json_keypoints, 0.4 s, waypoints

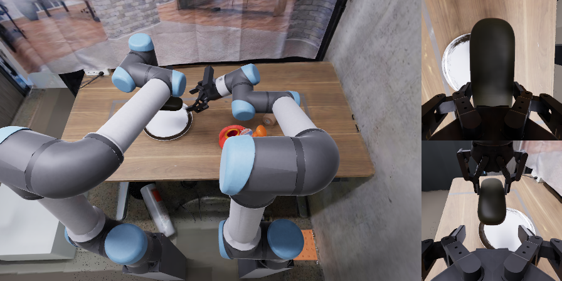R 537 56 256, 11 81 -57, 99 -13 0, 85. L 557 191 238, -1 1 -100, -99 14 1, 64. Camera -134 -32 1042, 52 1 -86, -3 -100 -2
{"right": {"points": [524.6, -42.1, 324.2, 485.4, 62.4, 255.7, 589.5, 48.8, 255.8]}, "left": {"points": [557.2, 190.4, 357.7, 514.7, 196.9, 237.9, 598.3, 185.5, 237.4]}}

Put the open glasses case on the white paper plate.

{"right": {"points": [531.8, 6.2, 292.1, 492.8, 110.7, 223.5, 596.8, 96.9, 223.5]}, "left": {"points": [557.3, 190.4, 357.7, 534.5, 194.2, 237.8, 578.5, 188.3, 237.5]}}
